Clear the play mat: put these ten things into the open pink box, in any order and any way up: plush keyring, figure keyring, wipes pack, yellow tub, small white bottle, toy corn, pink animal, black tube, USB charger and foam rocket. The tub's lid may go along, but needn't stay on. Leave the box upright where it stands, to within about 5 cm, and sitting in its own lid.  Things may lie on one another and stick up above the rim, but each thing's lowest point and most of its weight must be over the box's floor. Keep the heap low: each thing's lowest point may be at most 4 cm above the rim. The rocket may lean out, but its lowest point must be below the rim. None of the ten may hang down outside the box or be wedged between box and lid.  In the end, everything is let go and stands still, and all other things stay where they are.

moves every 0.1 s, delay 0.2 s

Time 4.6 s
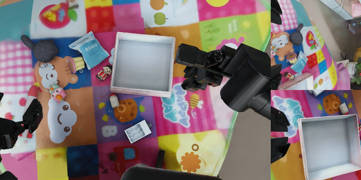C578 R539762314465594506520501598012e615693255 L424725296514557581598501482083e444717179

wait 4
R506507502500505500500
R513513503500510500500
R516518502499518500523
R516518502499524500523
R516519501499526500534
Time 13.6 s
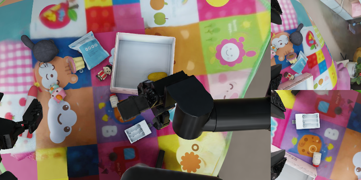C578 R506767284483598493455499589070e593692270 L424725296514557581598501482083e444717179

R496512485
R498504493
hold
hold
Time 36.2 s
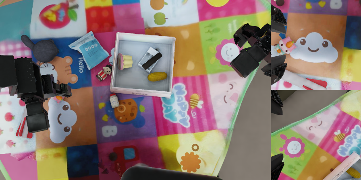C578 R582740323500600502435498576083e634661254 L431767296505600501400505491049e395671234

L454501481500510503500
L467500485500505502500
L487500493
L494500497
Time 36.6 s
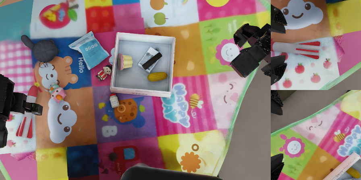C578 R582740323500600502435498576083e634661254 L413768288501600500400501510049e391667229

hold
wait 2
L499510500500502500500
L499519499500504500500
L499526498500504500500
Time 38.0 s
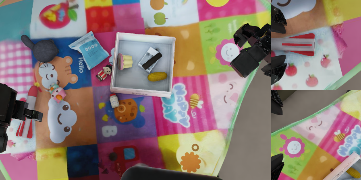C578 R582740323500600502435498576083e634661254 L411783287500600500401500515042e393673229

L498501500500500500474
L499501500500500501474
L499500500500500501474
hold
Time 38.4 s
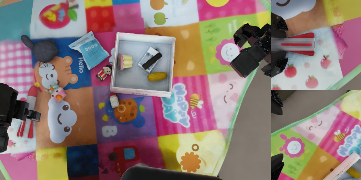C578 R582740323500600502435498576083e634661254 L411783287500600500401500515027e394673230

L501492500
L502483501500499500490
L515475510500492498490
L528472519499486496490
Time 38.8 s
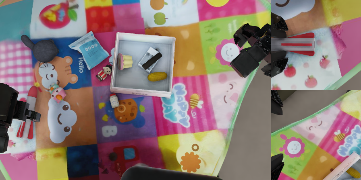C578 R582740323500600502435498576083e634661254 L412781286500600499401500515027e394673230

L531479520499486495490
L525486518500489497490
L512493510500494499490
L505497505
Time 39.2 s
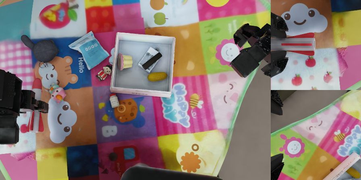C578 R582740323500600502435498576083e634661254 L422773291505600498400505497026e395673232

L498498503
L498498502
L498498502
L499499502
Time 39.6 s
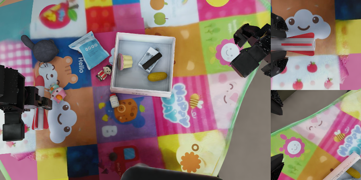C578 R582740323500600502435498576083e634661254 L423772293506600498400506495026e396673233

L499499502
L509495506500495499490
L520492511500490498490
L539487521499483495490
L551485525497478493490
L559484528497476492490
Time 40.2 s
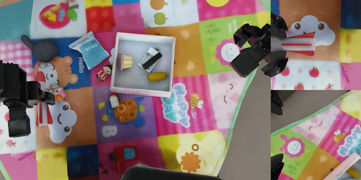C578 R582740323500600502435498576083e634661254 L430769298508600499402507481026e397675235

L559485528497475493490
L561486528498475493490
L561487529498475492490
L561488528497475492490
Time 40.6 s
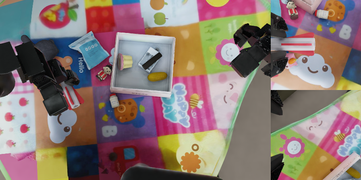C578 R582740323500600502435498576083e634661254 L453762310518598500417515447026e403680240

L561488529497474492490
L562489529497474492490
L562490529497475492490
L562492529498475493490
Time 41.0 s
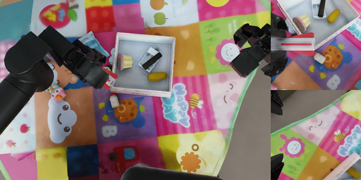C578 R582740323500600502435498576083e634661254 L476757323527596505445520419026e415688247

L560493529498474493490
L559497529497474493490
L558500529497475493490
L542510521498483495490
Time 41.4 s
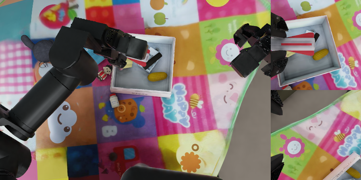C578 R582740323500600502435498576083e634661254 L499754336533593513480521404026e433694254

L527517513499489497490
L509528506499494499490
L504534499
L500532497e501501499
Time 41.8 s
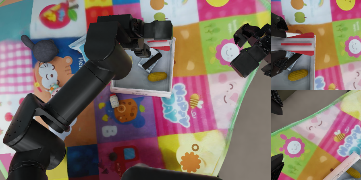C578 R582740323500600502435498576083e634661254 L512760343535592519499520402026e447696258

L500526497e500499501
L499517499
L498513500
L502507499500500500514
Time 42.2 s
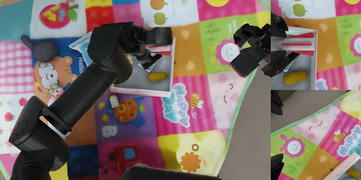C578 R582740323500600502435498576083e634661254 L511770342535592518500519402026e449696258

L502503498500500500513
L502501498500501500511
L501502498500501500505e497497502
L501502499e497497502
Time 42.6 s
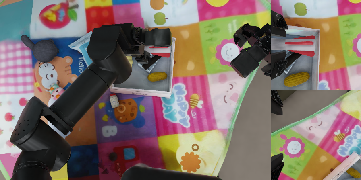C578 R582740323500600502435498576083e634661254 L511771342535592518499520402037e449696258

hold
hold
hold
L497491498
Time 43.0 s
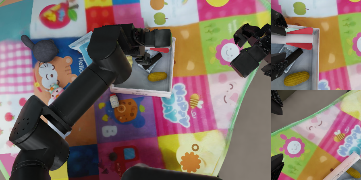C578 R582740323500600502435498576083e634661254 L512772342535592518499520402038e448696258

L493482496
L486463493
L481450492
L479443492502502501500
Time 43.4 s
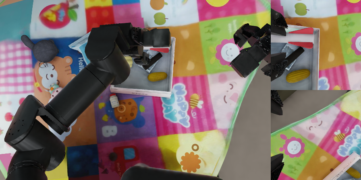C578 R582740323500600502435498576083e634661254 L509765339535592517499518402038e444695258

L479445489502504502500
L481460483503516507500
L483474479505526511500
L485488474506531514506
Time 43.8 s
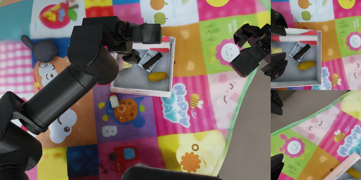C578 R582740323500600502435498576083e634661254 L501745334533593516489520403038e432690257

L485495473506531515506
L485502471505531515507
L485506471505532515500
L485513468505532515500
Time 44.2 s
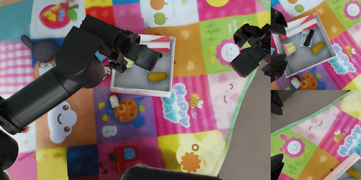C578 R582740323500600502435498576083e634661254 L495742324519597512445521419043e422683256

L485518467505532515500
L483531463504531515500
L482541460504530515500
L483550461502523511500
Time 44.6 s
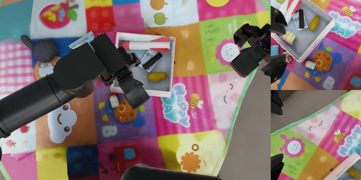C578 R582740323500600502435498576083e634661254 L489749311504599514412510454045e416681254

L485555463500516507500
L488546472499508504500
L492535479499503502500
L496518490
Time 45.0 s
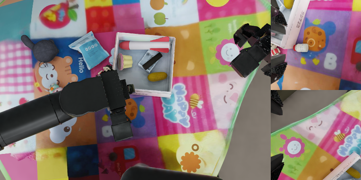C578 R582740323500600502435498576083e634661254 L484768299497598517403501477045e413683250

L497508494
L499502498
hold
hold
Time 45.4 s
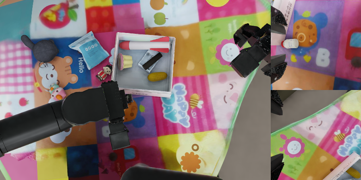C578 R582740323500600502435498576083e634661254 L483772296496598517403500477045e413685248

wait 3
L501511501
L501522502
L501526502
L500524502
L500518502
L500513501
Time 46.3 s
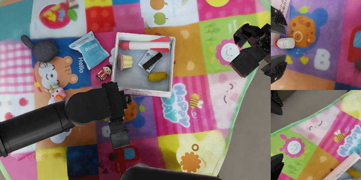C578 R582740323500600502435498576083e634661254 L482781298496598517403500476045e415687248

L502507500500501500460
L502503500500501500460
L502501499500501500463
L502500499500501500475
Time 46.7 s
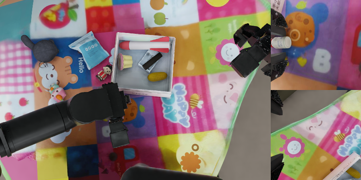C578 R582740323500600502435498576083e634661254 L482784298496598517403500476026e416688248

L502500500500501500475
L502500500500501500475
L501489499
L501478499
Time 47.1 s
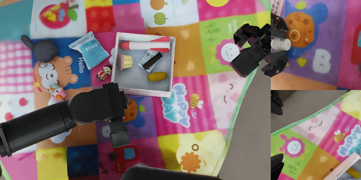C578 R582740323500600502435498576083e634661254 L482784298496598517403500477026e416688248

L500469502
L500466505
L500478504
L500491503
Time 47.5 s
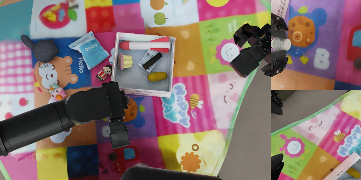C578 R582740323500600502435498576083e634661254 L483775297496599516403500477025e414686248

L499498501
L499498501
L499498501
L499498502
L500498502
L500499501
hold
L500486501
L500472501
L509460509501504500490
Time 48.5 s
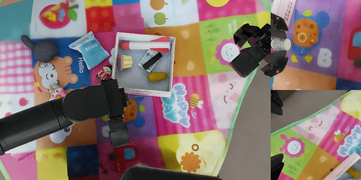C578 R582740323500600502435498576083e634661254 L482772297496599516403500477025e413683249

L517457515501508500490
L536472531501516499490
L549490542501523499490
L539517534500518500490
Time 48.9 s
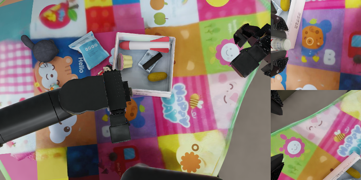C578 R582740323500600502435498576083e634661254 L489758303498599517401500489025e417679255

L522535521500511501490
L506547507500505502490
L502546500e517521496
L499539496e512519494
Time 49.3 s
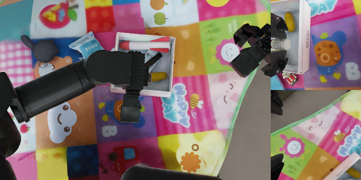C578 R582740323500600502435498576083e634661254 L501767314502598519400501508025e430679263

L500530496
L501521498
L500517497
L500509497499500500514
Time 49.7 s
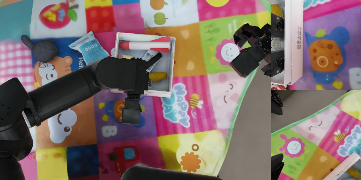C578 R582740323500600502435498576083e634661254 L501780314501598518400500508025e434684263

L500504498499500500513
L501501499499500500511
L501501499500500500505
hold
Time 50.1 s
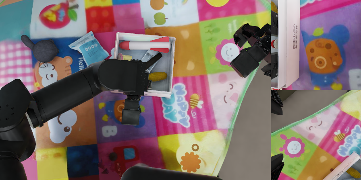C578 R582740323500600502435498576083e634661254 L500782314501598517400500508036e435685262

hold
hold
hold
L500490497
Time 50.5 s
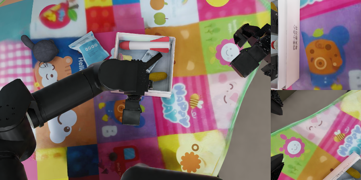C578 R582740323500600502435498576083e634661254 L501782313502598518400500508037e434685262

L500479496
L501461495
L500449494
L491456495501493499500
L481469496501487499500
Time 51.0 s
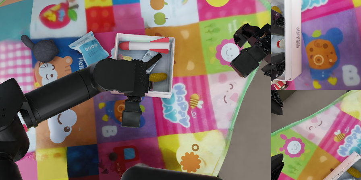C578 R582740323500600502435498576083e634661254 L500769310501599517400499508037e429683261

L460488495500476499514
L447499493500468499514
L436509492499464500523
L436512492499464500516
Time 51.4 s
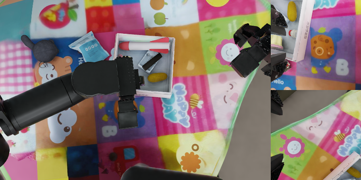C578 R582740323500600502435498576083e634661254 L486762309496598518403500476046e418682254

L433514493500466500516e473509463
L432515493500468500510e475506464
L432516492499473500506
L435514494500478499500
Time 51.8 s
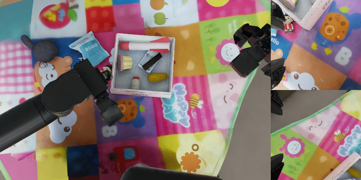C578 R582740323500600502435498576083e634661254 L459767306488598513425500433065e406684241

L448510496500487500500
L461506496500494500500
L483502498
L493500499
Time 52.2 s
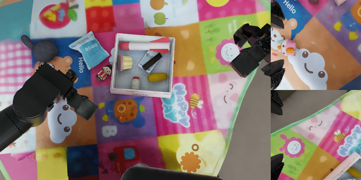C578 R582740323500600502435498576083e634661254 L438771304487598511440501420068e400682232

hold
hold
L500512502500499500500
L499525503500497500500
L497530502
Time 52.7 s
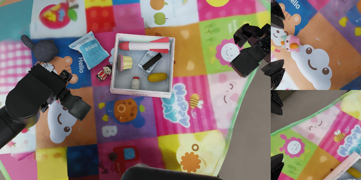C578 R582740323500600502435498576083e634661254 L436772305487598511441501419068e399682231

L496528501
L496520501
L497515500
L499509500499500501460
